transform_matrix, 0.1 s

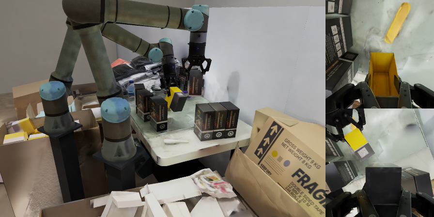R 389 -372 269, 0 0 -100, 52 -85 0, 59. L 455 -216 135, -30 -39 -87, 91 -38 -14, 54. Camera -596 -814 569, 77 49 -40, 54 -84 1
right matrix: 0.853 0.522 0.003 0.389 0.522 -0.853 0.001 -0.372 0.003 0.001 -1.000 0.269; gripper: 0.059
left matrix: 0.277 0.912 -0.302 0.455 0.837 -0.384 -0.391 -0.216 -0.472 -0.145 -0.870 0.135; gripper: 0.054

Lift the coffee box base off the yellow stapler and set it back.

right matrix: 0.854 0.521 0.003 0.389 0.521 -0.854 0.001 -0.372 0.003 0.001 -1.000 0.269; gripper: 0.019
left matrix: -0.004 0.978 -0.208 0.460 0.949 -0.062 -0.309 -0.221 -0.315 -0.199 -0.928 0.140; gripper: 0.014
